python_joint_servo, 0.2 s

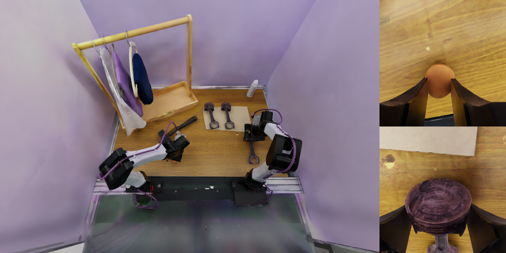R joints -16 92 51 -31 -10 -13, 288 -364 28, 33 8 -94, -1 -100 -9, 71. L joints -53 80 41 -33 -12 -34, 166 120 30, 34 -10 -93, -29 -96 -1, 31. Camera -143 40 976, 49 0 -87, -1 -100 0
right.servo_j([-0.283, 1.603, 0.884, -0.541, -0.170, -0.230])
right.gripper.move(0.071)
left.servo_j([-0.918, 1.402, 0.711, -0.574, -0.216, -0.589])
left.gripper.move(0.031)

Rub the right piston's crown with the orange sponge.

right.servo_j([-0.284, 1.603, 0.879, -0.561, -0.171, -0.230])
right.gripper.move(0.030)
left.gripper.move(0.000)
